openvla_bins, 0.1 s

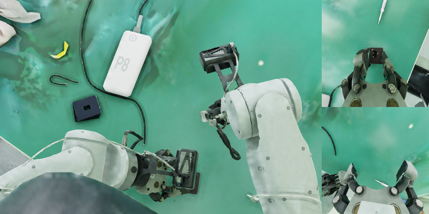R 145 1 973, -5 -1 100, 96 -29 5, 121. L 49 150 975, 76 22 62, -13 97 -19, 32. Camera 1043, 0 -19 -98

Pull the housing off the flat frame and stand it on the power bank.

128 128 128 128 128 128 255 128 128 129 128 128 128 41
